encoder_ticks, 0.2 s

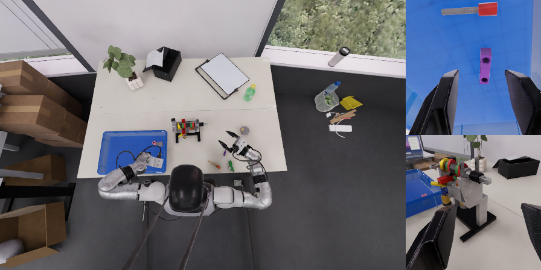R joints 5 -70 -5 -15 69 -2 42, 282 -154 194, 60 80 -6, 80 -60 -1, 59. L joints -101 108 -116 -50 4 38 -60, 174 259 69, 12 23 -97, -97 23 -7, 42. Camera 19 -43 1053, 30 0 -95, 3 -100 1
2105,1246,1996,1874,2829,2022,2531,59,904,3279,729,1480,2089,2478,1363,42

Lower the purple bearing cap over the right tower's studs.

2105,1246,1996,1874,2829,2022,2531,60,915,3275,718,1475,2092,2490,1369,43
